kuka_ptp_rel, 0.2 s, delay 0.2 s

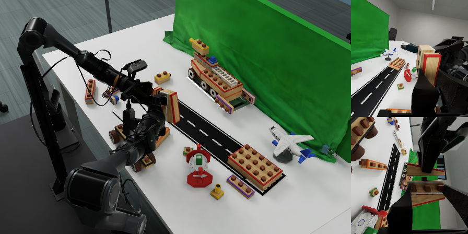R joints 37 62 -29 -26 -14 -67, 256 -70 232, 70 66 -27, 19 18 96, 77. L joints -30 86 -36 52 -54 -48, 263 -10 222, 35 -93 -8, -90 -36 25, 31. Camera -192 -832 994, 41 62 -67, 84 -55 0

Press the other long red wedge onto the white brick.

R: GRIP(35.2)
L: PTP_REL {A1 -0.49, A2 0.33, A3 -0.31, A4 -0.50, A5 0.24, A6 0.29}
L: GRIP(0.0)
